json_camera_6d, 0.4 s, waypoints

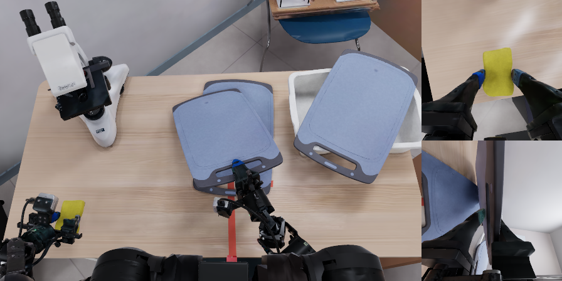R 63 60 880, -37 -73 57, -12 -57 -81, 10. L -383 205 925, 15 -20 97, 98 13 -13, 51. Camera 994, -6 -40 -91
{"right": {"position": [0.063, 0.060, 0.880], "rotation": [-0.922, 0.366, -0.127, -0.116, -0.574, -0.810], "gripper": 0.010}, "left": {"position": [-0.383, 0.205, 0.925], "rotation": [0.103, -0.971, -0.217, 0.983, 0.132, -0.127], "gripper": 0.051}}

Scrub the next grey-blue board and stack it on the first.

{"right": {"position": [0.054, 0.025, 0.894], "rotation": [-0.996, 0.085, 0.000, -0.046, -0.539, -0.841], "gripper": 0.000}, "left": {"position": [-0.383, 0.205, 0.926], "rotation": [0.098, -0.969, -0.226, 0.984, 0.129, -0.123], "gripper": 0.010}}
